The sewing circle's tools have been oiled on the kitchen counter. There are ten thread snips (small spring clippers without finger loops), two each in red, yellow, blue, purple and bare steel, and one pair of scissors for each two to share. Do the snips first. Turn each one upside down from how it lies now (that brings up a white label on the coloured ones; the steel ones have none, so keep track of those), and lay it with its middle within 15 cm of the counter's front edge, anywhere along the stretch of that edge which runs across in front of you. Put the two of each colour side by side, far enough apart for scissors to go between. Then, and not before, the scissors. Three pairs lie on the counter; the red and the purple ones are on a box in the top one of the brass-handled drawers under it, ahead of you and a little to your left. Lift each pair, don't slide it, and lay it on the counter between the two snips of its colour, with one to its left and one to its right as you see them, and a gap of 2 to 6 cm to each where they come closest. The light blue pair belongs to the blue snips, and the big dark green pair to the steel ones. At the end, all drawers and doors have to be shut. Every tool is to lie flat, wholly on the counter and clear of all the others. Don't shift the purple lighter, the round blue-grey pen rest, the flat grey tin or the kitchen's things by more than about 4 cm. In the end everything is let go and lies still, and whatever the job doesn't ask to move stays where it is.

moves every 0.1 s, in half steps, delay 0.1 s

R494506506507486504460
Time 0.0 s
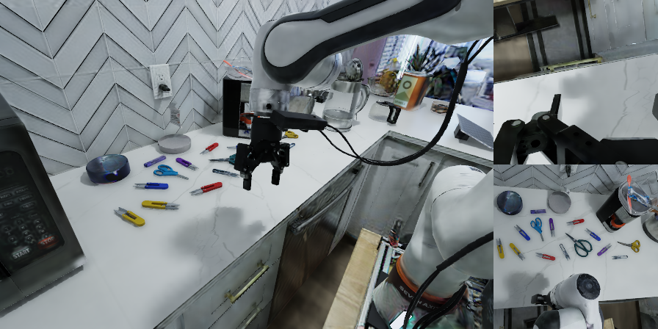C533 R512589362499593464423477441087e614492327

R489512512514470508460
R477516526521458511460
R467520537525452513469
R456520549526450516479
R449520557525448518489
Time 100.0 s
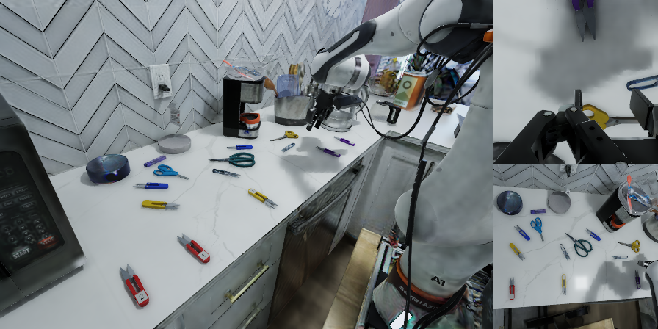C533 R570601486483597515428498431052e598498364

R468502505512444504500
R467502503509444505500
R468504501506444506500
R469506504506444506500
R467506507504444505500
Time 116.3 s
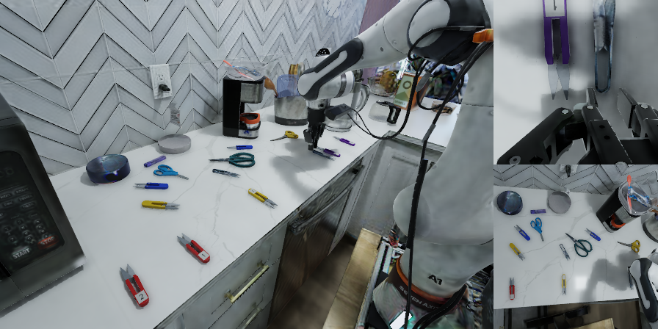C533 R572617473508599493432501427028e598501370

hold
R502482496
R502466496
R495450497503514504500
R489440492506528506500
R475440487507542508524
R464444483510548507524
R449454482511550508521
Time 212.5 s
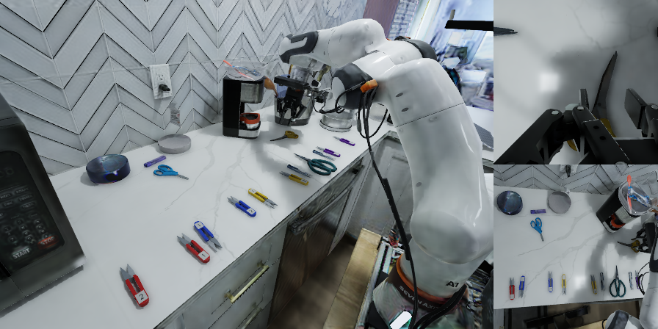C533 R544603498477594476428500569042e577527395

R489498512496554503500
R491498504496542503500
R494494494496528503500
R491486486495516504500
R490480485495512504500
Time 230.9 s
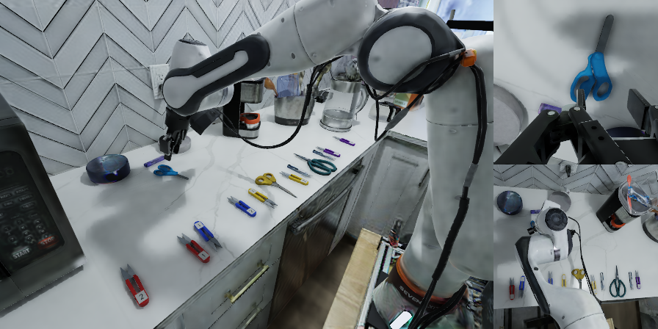C533 R441602419473596508476501403047e560509356

R487496502499494502500
R487496502499494502500
R490496502
R490496502
R492496502
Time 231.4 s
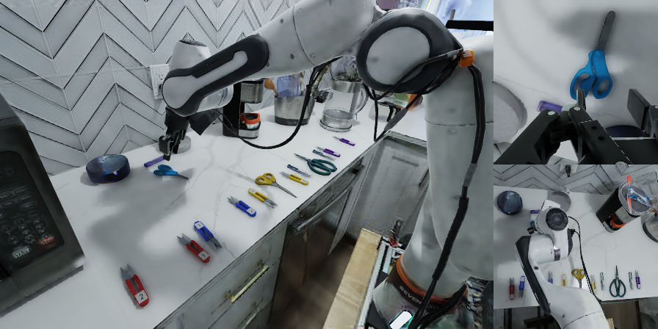C533 R440602419473596507477501403047e560510357

R495498502
hold
hold
hold
R502500496
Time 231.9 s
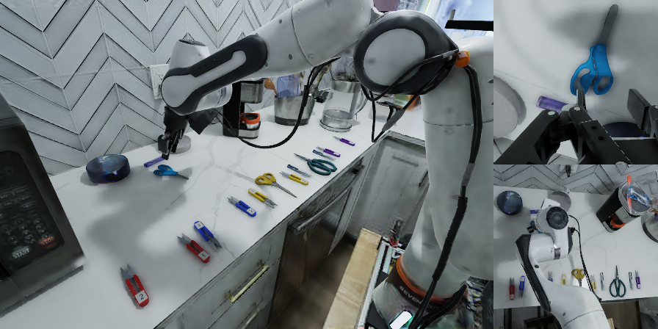C533 R439602419472596507479501402047e560510357

R504500497
R504500497
R504500497
R504500497
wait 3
R505526498498500487500
R510550498496500478500
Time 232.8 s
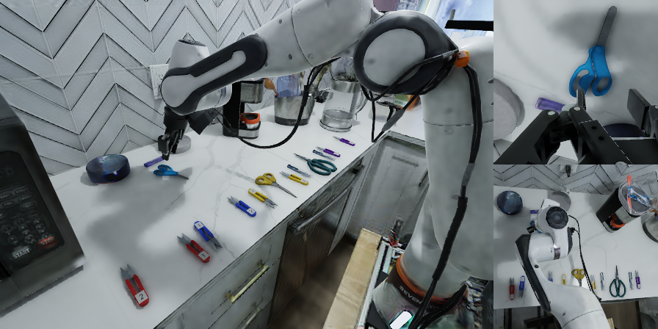C533 R440603418475597505479499402047e558512358

R505550503496500478500
R500556509500502475500
R498554512502502476500
R498548512503504477500
R498542512504506480500
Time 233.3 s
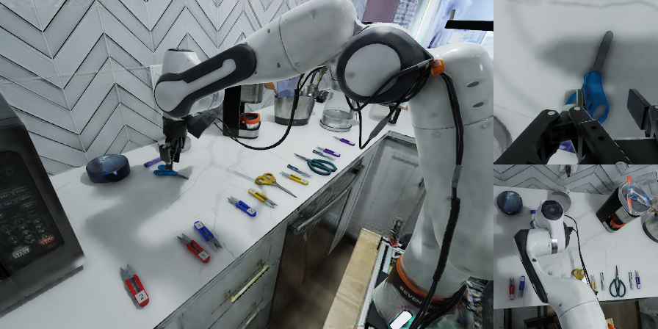C533 R442613417488599499481497402047e554516361

R497534514505506482500
R497526514505506482500
R499522515507506483500
R499520515507506483500
R497518514508504484500
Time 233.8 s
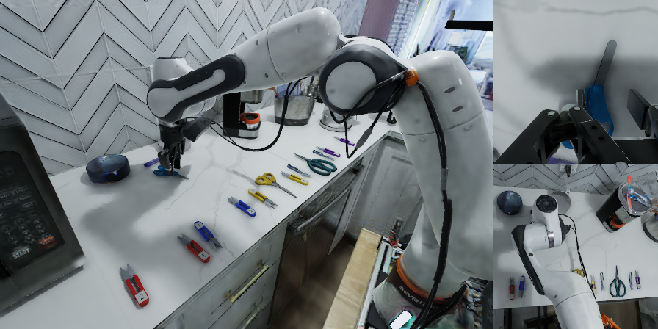C533 R443617416497600497481496402047e549522362

R496516516508504489500
R496512516509506491500
R498510517510506494500
R499506515510506494500
R500504513510506494500
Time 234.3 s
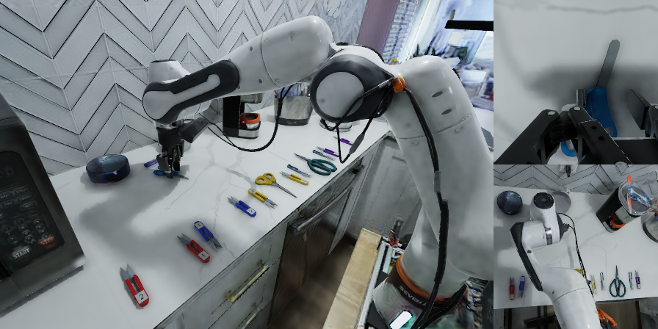C533 R442619417499600496481496402047e547524363

R501504512509506496500
R502504513509506496500
R502506510509504496500
R499506506505502498460
R498504504503502499460
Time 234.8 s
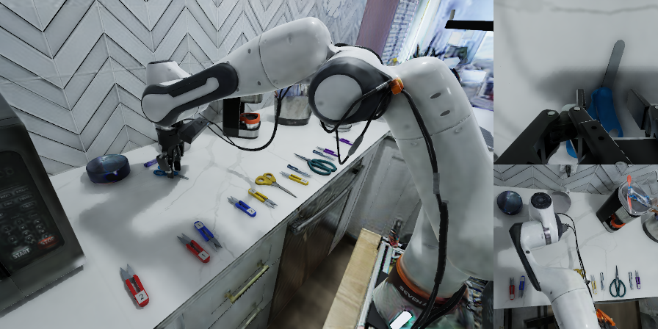C533 R442619418502600500479500402043e547525363

R498502504502502501460
R499500506502500501466
R498500504502500501475
R499500502500500500476
R497500501500500500476
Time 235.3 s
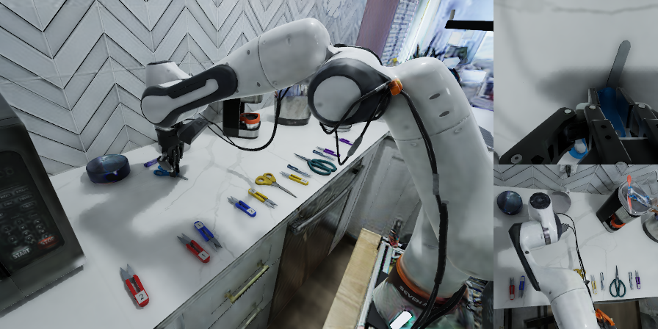C533 R442620418502600500479501402024e546525363

hold
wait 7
R501478498
R501454498
R516436483500506500490
R532426470500510500490
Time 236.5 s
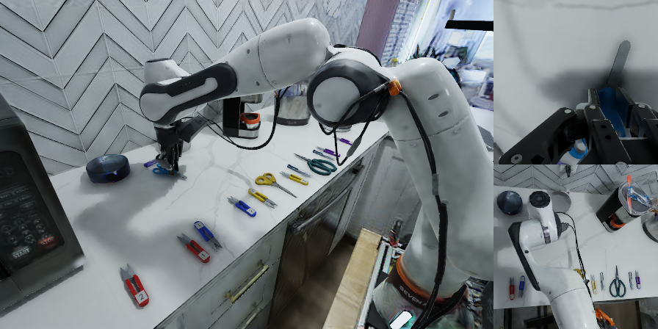C533 R441615418501600501477501403024e548523361

R555436448500514500490
R575450431498514499490
R592470418498514499490
R598484414498514499490
R600492415500514500490
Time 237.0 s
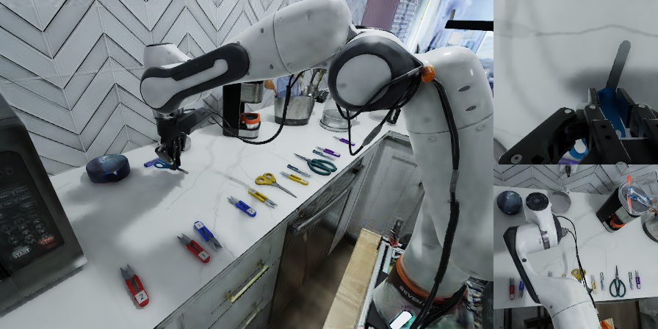C533 R449608409503600500469501405024e554515357

R600496415501516503490
R599498417503516504490
R599498417503514504490
R599496417503514504490
R597496416502514505490
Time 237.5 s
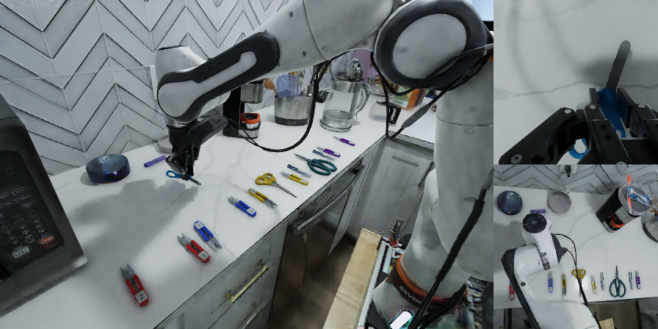C533 R463608395504600500459501409024e567504349

R595496415502514505490
R595496415502514505490
R594498417502514505490
R591500419503514506490
R584504427503512506490
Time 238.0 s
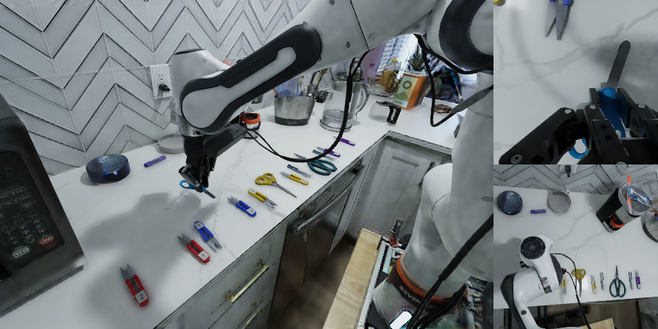C533 R476608381504600499450501413024e579497343

R579508433503512506490
R570512442503512506490
R563516450502512505490
R548512465502508505490
R536518474502506505490
